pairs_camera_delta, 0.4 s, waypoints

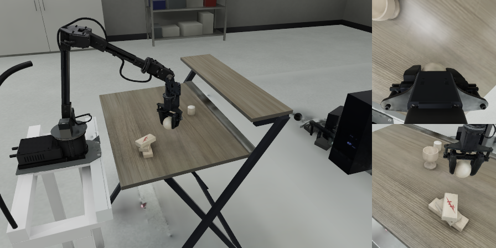R -54 -5 966, -2 87 50, 80 31 -52, 40. Camera 554, 0 -87 -50

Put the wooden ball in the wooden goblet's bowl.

position x=-2 y=-83 z=+80 rotation rx=+0.9 ry=-17.5 rz=-11.8 grip=-10
